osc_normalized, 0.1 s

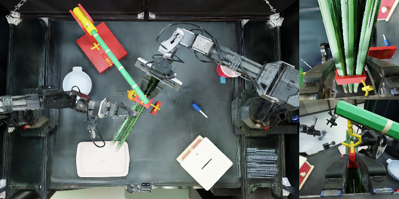R 40 7 301, -83 48 -28, 50 87 1, 12. L -5 36 250, -25 -97 -4, 5 3 -100, 50. Camera -6 4 1005, 6 -2 -100, 0 -100 2

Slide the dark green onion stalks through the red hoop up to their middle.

[0.013, 0.001, -0.004, 0.001, 0.000, -0.009, 1.00, 0.000, 0.000, 0.000, 0.000, 0.000, 0.000, -0.22]
